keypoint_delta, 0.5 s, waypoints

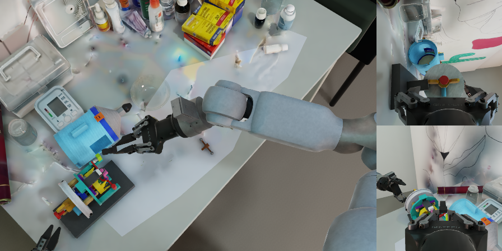R -169 1062 339, -85 49 -17, -19 2 98, 17. L -330 1162 168, 37 -5 93, 9 -99 -9, 101. Camera 1280, 0 94 35, 100 0 0

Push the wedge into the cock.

R428514510556499421544498378 L500500500500495500499504500
